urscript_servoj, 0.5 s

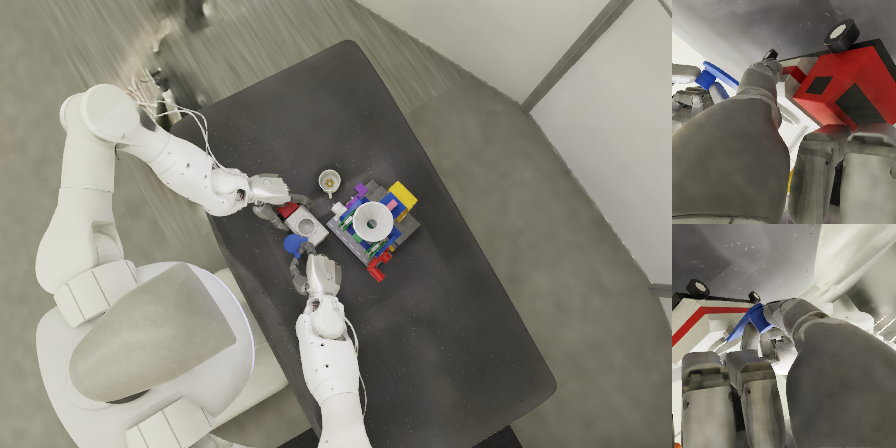R joints 97 -34 -40 106 -64 -25 -3, 349 61 108, -25 60 -76, -92 -39 0, 11, tips -44 -88 191, -42 -106 192, -23 -77 97, -4 -81 91, 15 -88 82. L joints 105 -58 -60 114 -62 -39 -12, 392 161 73, 13 -57 -81, 97 23 0, 66, tips -52 61 200, -52 141 199, -21 75 100, -1 76 94, 18 83 84. Camera 385 -87 1322, 8 14 -99, 87 -50 0
servoj([1.6926, -0.5849, -0.6941, 1.8512, -1.1239, -0.4327, -0.0588]) # right
rq_move(224) # right
set_thumb([-0.044, -0.088, 0.191]) # right
set_index([-0.042, -0.106, 0.192]) # right
set_middle([-0.023, -0.077, 0.097]) # right
set_ring([-0.004, -0.081, 0.091]) # right
set_little([0.015, -0.088, 0.082]) # right
servoj([1.8383, -1.0135, -1.0415, 1.9879, -1.0879, -0.6840, -0.2172]) # left
rq_move(86) # left
set_thumb([-0.052, 0.061, 0.200]) # left
set_index([-0.052, 0.141, 0.199]) # left
set_middle([-0.021, 0.075, 0.100]) # left
set_ring([-0.001, 0.076, 0.094]) # left
set_little([0.018, 0.083, 0.084]) # left

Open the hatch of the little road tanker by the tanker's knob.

servoj([1.6965, -0.5990, -0.6963, 1.8401, -1.1211, -0.4206, -0.0378]) # right
rq_move(240) # right
set_thumb([-0.045, -0.087, 0.191]) # right
rq_move(196) # left
